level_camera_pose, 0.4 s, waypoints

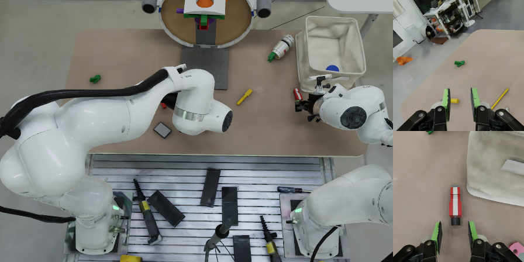R 399 1117 636, -11 77 62, 99 1 16, 40. L -178 984 624, -76 32 57, 65 40 65, 32. Camera 1165, -1 91 42, 100 1 0
R600779409489577562599501516040 L455746406424532557565540565032

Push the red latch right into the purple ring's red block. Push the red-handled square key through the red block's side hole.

R600779409489577562599501516041 L468778403458558570586503550032
